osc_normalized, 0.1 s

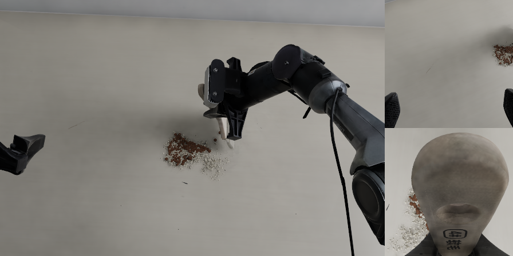R 375 -29 149, 7 60 -80, 99 1 10, 19. L 236 285 304, 62 -24 -74, -37 -93 0, 99. Camera -9 -11 835, 44 2 -90, 5 -100 0

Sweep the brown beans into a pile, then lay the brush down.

[0.024, -0.060, -0.008, 0.085, 0.024, -0.008, 1.00, 0.000, 0.000, 0.000, 0.000, 0.000, 0.000, -0.98]
